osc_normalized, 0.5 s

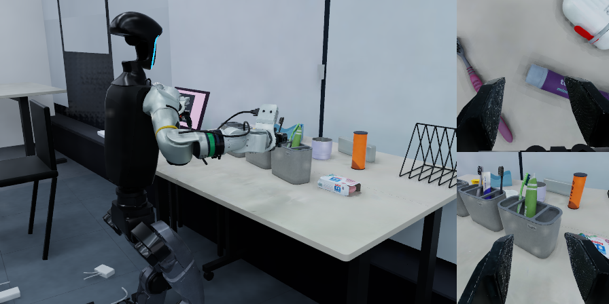R 276 -286 174, 88 46 -15, 46 -89 -2, 45. L 334 335 92, 48 30 -82, 58 -81 4, 50. Camera -510 -1138 450, 56 78 -27, 81 -59 -1

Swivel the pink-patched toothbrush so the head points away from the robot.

[0.000, 0.000, 0.000, 0.000, 0.000, 0.000, -0.10, -0.055, 0.146, -0.070, -0.023, 0.085, 0.076, -0.22]
